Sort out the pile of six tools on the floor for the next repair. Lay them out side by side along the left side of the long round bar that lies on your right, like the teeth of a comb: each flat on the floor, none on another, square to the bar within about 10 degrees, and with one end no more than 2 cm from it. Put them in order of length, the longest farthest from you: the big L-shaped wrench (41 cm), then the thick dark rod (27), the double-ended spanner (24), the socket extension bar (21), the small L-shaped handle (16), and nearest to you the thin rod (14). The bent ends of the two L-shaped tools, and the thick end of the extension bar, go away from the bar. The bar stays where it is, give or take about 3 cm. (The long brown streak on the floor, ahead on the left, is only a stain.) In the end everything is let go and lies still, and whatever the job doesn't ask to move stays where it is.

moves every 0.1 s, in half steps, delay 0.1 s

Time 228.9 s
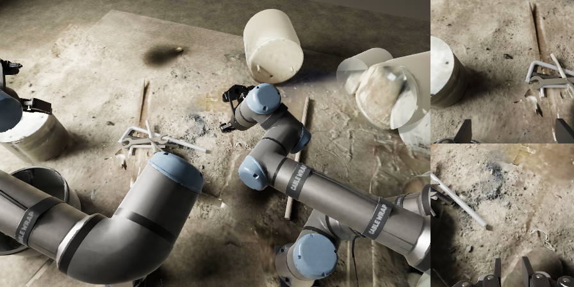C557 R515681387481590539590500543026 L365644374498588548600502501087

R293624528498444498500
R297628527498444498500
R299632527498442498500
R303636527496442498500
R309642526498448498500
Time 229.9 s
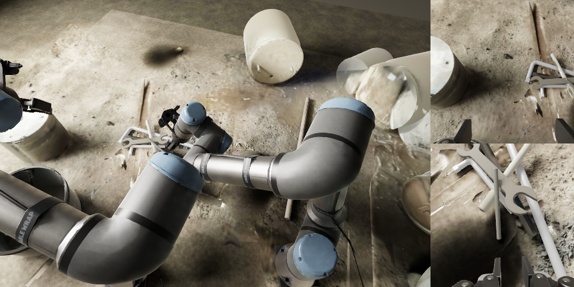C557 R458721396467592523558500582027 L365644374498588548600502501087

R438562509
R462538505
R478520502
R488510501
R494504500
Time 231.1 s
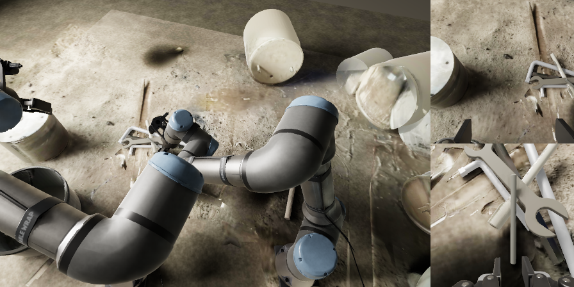C557 R448731397466592522555500584027 L365644374498588548600502501087

hold
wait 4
R495518508
R489534517
R484548521
R480556522
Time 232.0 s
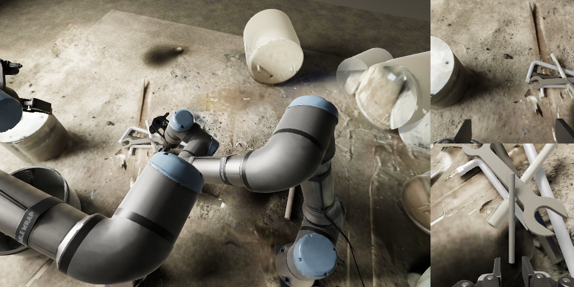C557 R448732397467592522555500584027 L365644374498588548600502501087

R481552517
R483548513
R485540511
R487534509
R488530507
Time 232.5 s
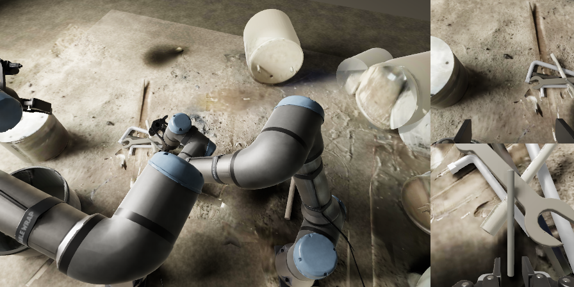C557 R446739400467592522555500584027 L365644374498588548600502501087

R488528507
R488526505
R488526505
R488526505
R488524505
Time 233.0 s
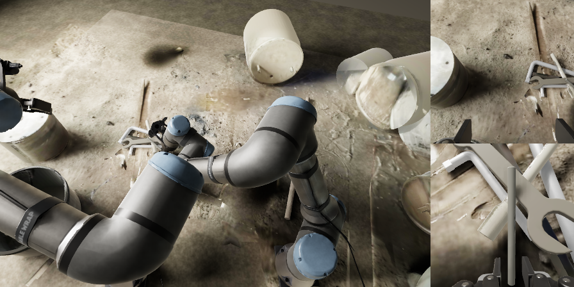C557 R444743401467592522555500584027 L365644374498588548600502501087

R490522505
R492520505
R494514502
R494510502
R496506502500500500474
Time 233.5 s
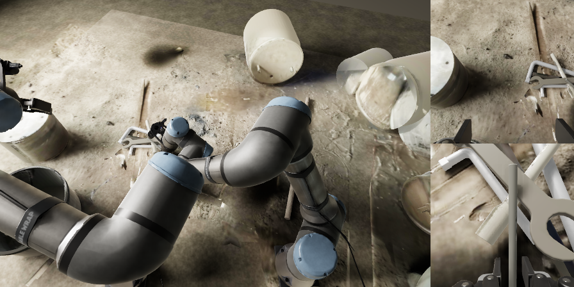C557 R443746402467592522555500584027 L365644374498588548600502501087

R496506500500500500474
R498504500500500500474
hold
R498500500500500500481
R498498500500500500491
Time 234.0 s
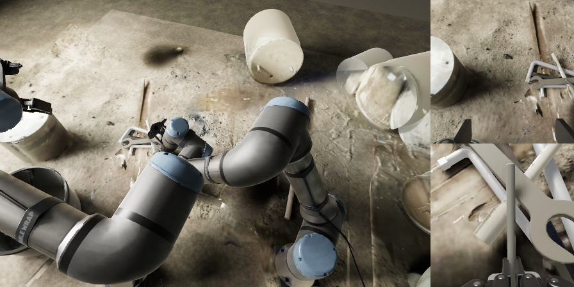C557 R443747402467592522555500584009 L365644374498588548600502501087

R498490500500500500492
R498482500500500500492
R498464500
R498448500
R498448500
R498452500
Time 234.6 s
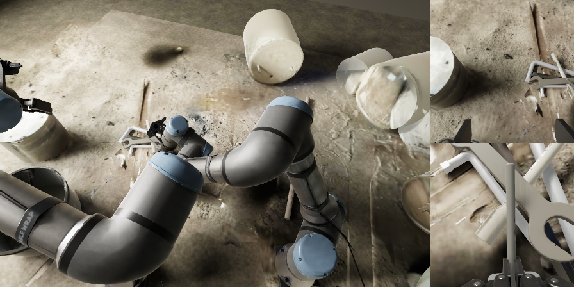C557 R443745402467592522555500584009 L365644374498588548600502501087

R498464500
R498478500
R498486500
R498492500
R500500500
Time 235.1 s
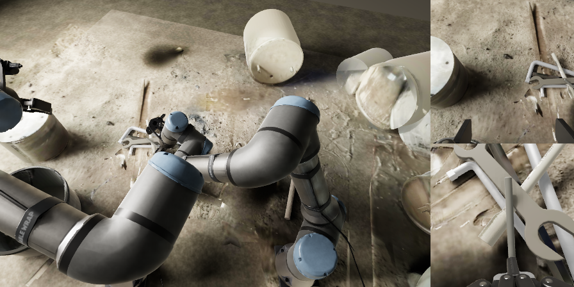C557 R443739402467592522555500584000 L365644374498588548600502501087

hold
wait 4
R508506497500496500526
R516510495500492500526
R520512495500490500526
R522512494500490500526
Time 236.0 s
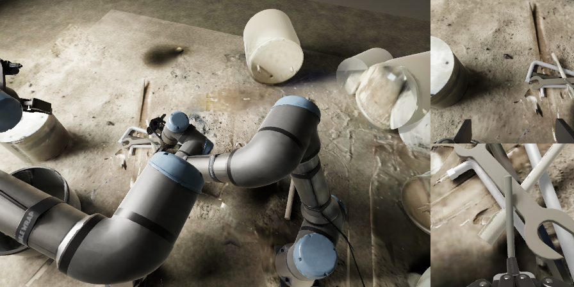C557 R444739402466592522554500584004 L365644374498588548600502501087

R516508495500492500518
R510502497
R506500498
hold
hold
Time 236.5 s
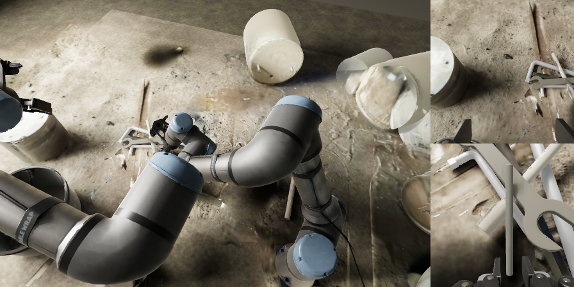C557 R446741401466592520551500586027 L365644374498588548600502501087

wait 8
R496508502
R492514505
R488520507
R486526507
R488528507
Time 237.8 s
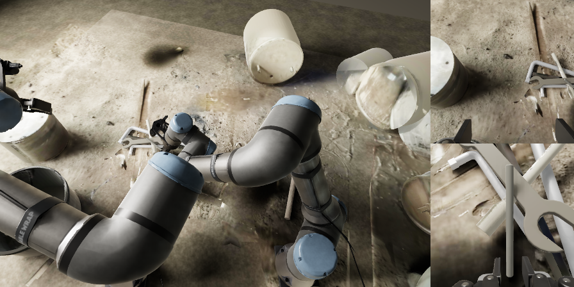C557 R445742401465592520550500586027 L365644374498588548600502501087

R488530507
R488530507
R488530507
R490528505
R490524505
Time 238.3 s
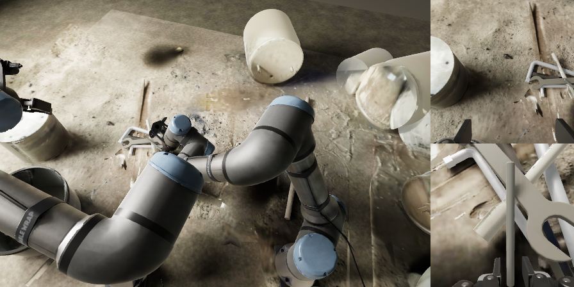C557 R444745403465592520550500586027 L365644374498588548600502501087

R492518503
R494514502
R496510500500500500474
R498508500500500500474
R498506500500500500474
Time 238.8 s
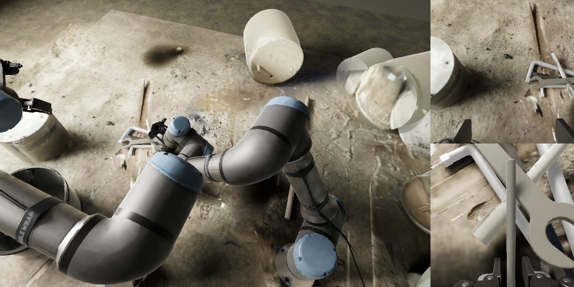C557 R443748403465592520550500586027 L365644374498588548600502501087

R498504500
R498504500500500500481
R498502500500500500491
R498492500500500500491
R500482500500500500491
R500466500
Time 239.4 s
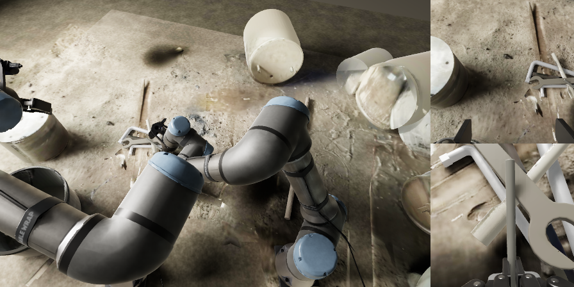C557 R443748403465592520550500586009 L365644374498588548600502501087

R498448500
R498448500
R498454500
R498468500
R498480500
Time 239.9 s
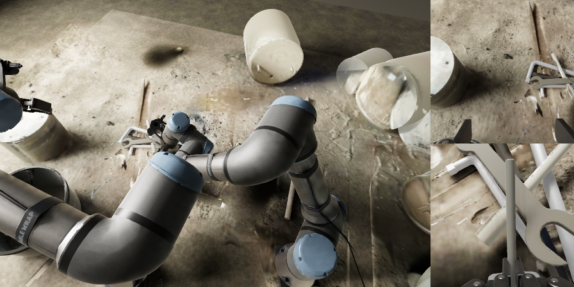C557 R443742403465592520550500586009 L365644374498588548600502501087

R498488500
R498494500
R498496500
hold
hold
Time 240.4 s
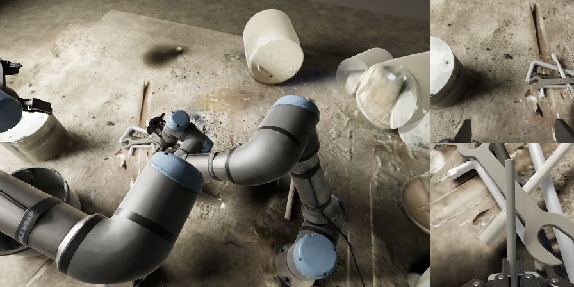C557 R443740403465592520550500586009 L365644374498588548600502501087

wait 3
R512480495
R521460492
R567442481
R610434472498498496491
R658442462495496492491
R691452453493494488491
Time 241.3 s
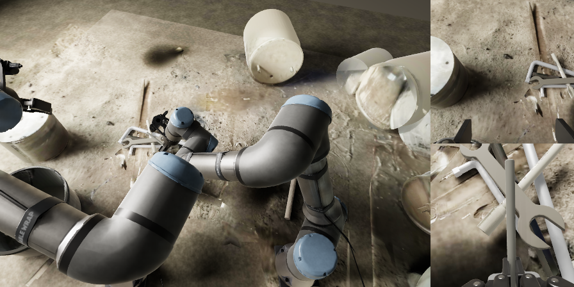C557 R449733401465592520550500586009 L365644374498588548600502501087

R713470448491492485491
R724482443491490481491
R728492441488488479491
R732498440488488477491
R732502438488488477491
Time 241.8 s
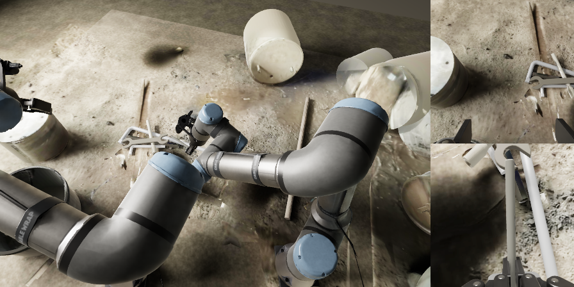C557 R480728394472595515546500589009 L365644374498588548600502501087

R734502438488488477491
R734504438488488475491
R734504438488486475491
R734504438488486475491
R734504438488486475491
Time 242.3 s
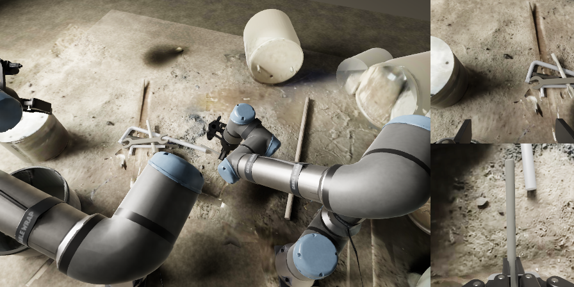C557 R515728385484598508540500591009 L365644374498588548600502501087

R734506438490488477491
R732508438490488477491
R732520438492490479491
R730528438493490483491
R710550442495494486491
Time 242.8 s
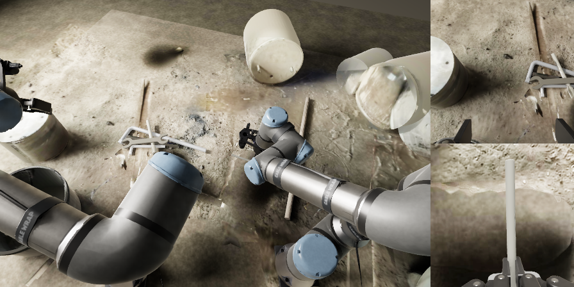C557 R550729377496600502534500594009 L365644374498588548600502501087

R691568447495496492491
R645582457498498494491
R606590468
R567582479
R539572487
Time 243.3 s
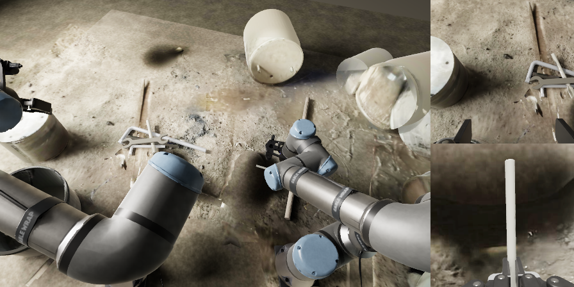C557 R576738370500600500532500595009 L365644374498588548600502501087

R521556492
R512544495
R506534496
R504526496
R504518498498500500517
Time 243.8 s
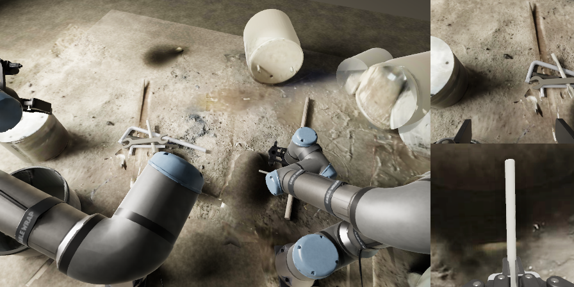C557 R579746369500600500532499595009 L365644374498588548600502501087

R502512498498500500517
R502508498498500500517
R502504498500500500517
R502504498500500500515
hold
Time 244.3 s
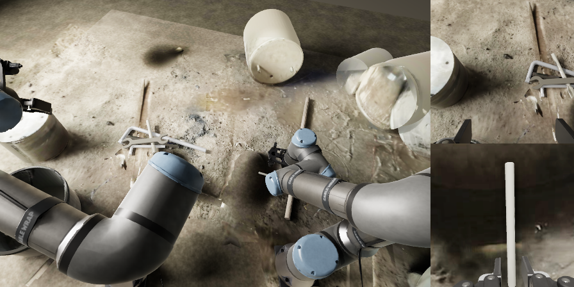C557 R579748369500600500532500595026 L365644374498588548600502501087

R502502498
hold
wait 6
R502474498
R500444498
R473402508
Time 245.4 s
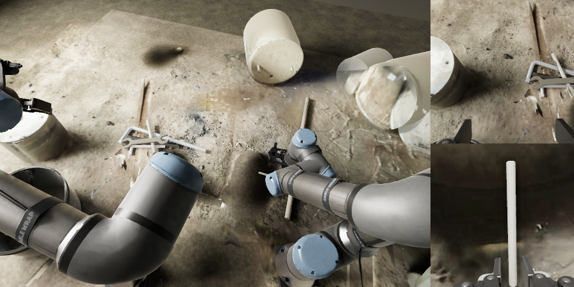C557 R579748368501600500532500595026 L365644374498588548600502501087

R443368518
R394372530502496498516
R355384541502496498516
R321412548502492496516
R299436553504490494516
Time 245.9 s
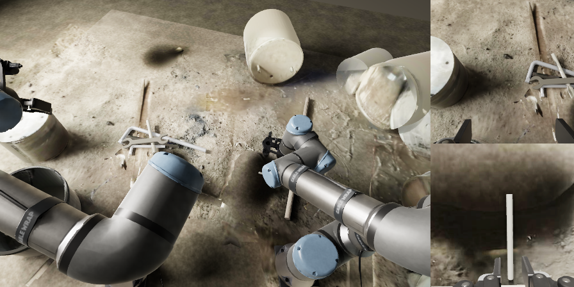C557 R569731372501600500531500595030 L365644374498588548600502501087

R288460556503488492509
R282476559505486490500
R278486559505484490500
R276494559505484490500
R276496559505484490500
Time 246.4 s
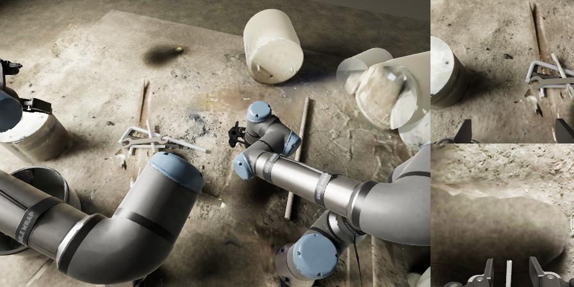C557 R538725380506600502525497597042 L365644374498588548600502501087

R274498559505484490500
R274500559505484490500
R274500559505482490500
R274500559507482489500
R276500559507482489500
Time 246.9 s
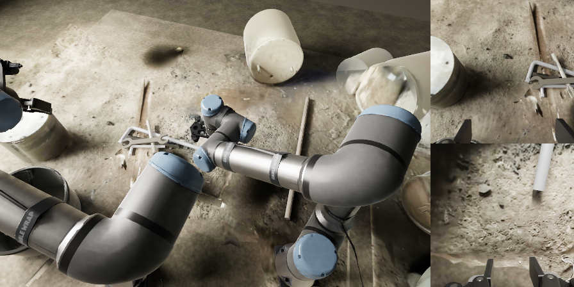C557 R505725390511599505516493598042 L365644374498588548600502501087

R276500559507484489500
R276500559507484489500
R276500559507484489500
R276502559507484489500
R276502559507484489500
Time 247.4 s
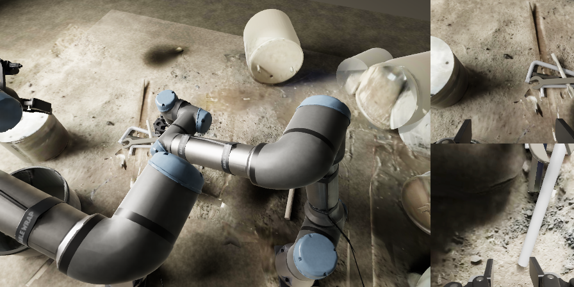C557 R471725399516598510507489599042 L365644374498588548600502501087

R276504559507484489500
R278508557505486492500
R280512557506488494500
R299518551504490496500
R319526546502494496500
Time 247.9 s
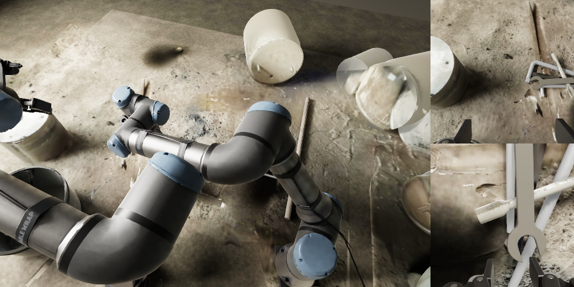C557 R438726409520597514499486599042 L365644374498588548600502501087

R360534533
R396540524
R433532513
R460522507
R478514502
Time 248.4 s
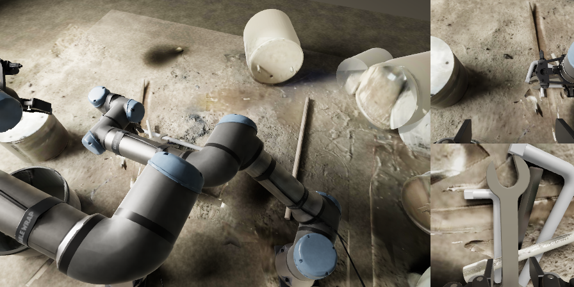C557 R418730414522596515497485599042 L365644374498588548600502501087

R488506501
R492504499
R494502498
R496500498
R496500498
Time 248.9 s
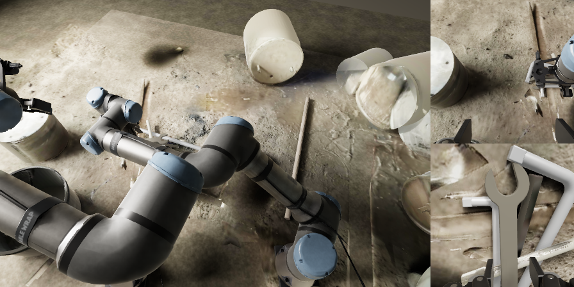C557 R417731414522596515497485599042 L365644374498588548600502501087

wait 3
R502514498502498502500
R506530500504498502500
R508538501
R508536503
R508532505
R506528506
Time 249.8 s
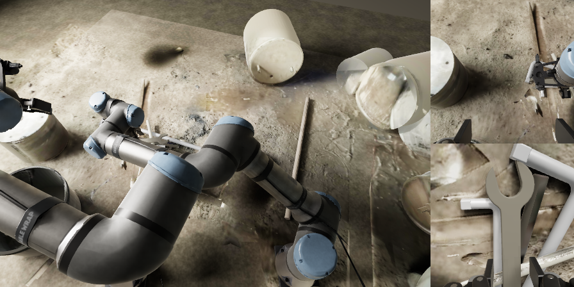C557 R417735414521596517496484599042 L365644374498588548600502501087

R506524506
R507522508
R509524507
R509524507
R508528505
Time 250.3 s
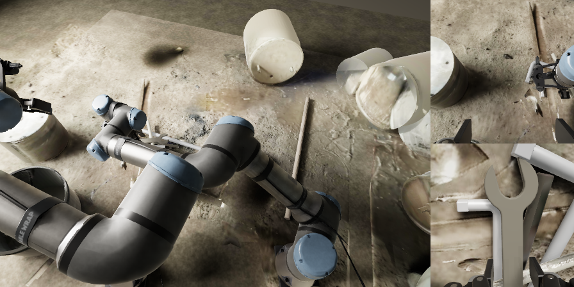C557 R418739415521596517496483599042 L365644374498588548600502501087

R508528505
R506524506
R506522506
R504516506
R504512504
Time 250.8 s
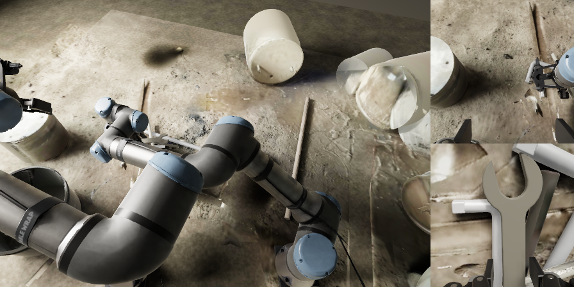C557 R419743416521596517496483599042 L365644374498588548600502501087

R504508504502500500460
R502504502502500500460
R502502502502500500460
hold
R500496500500500500466
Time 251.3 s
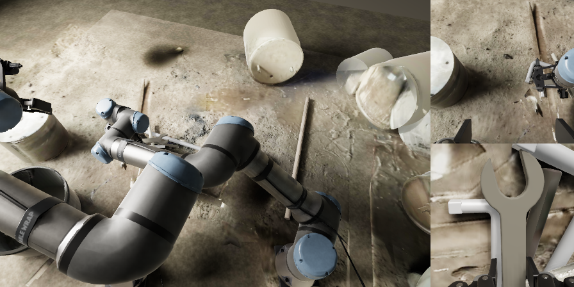C557 R419745416521596518496483598030 L365644374498588548600502501087

R500496500500500500475
R500486500500500500475
R500478500500500500475
R500460500
R498444500
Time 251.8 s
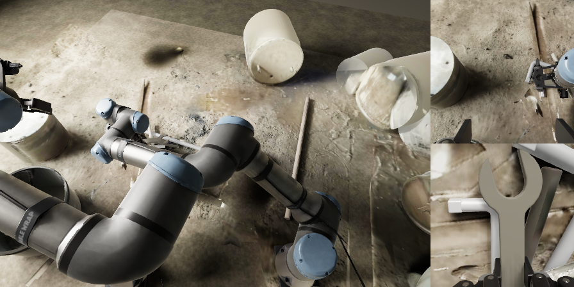C557 R419745416521596518496483598026 L365644374498588548600502501087

R498442500
R498446500
R498460500
R498472500
R498480500
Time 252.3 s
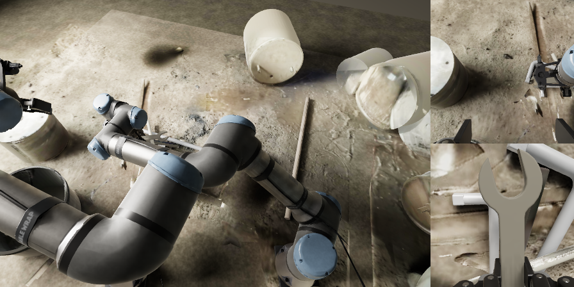C557 R419738416521596518496483598026 L365644374498588548600502501087

R498486502
R498490502
R500494502
hold
hold
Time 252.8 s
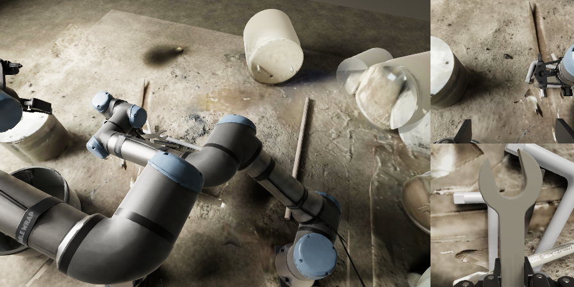C557 R419736416521596518496483598026 L365644374498588548600502501087

hold
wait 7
R516484501
R532466504
R581458508
R625454515498502502490
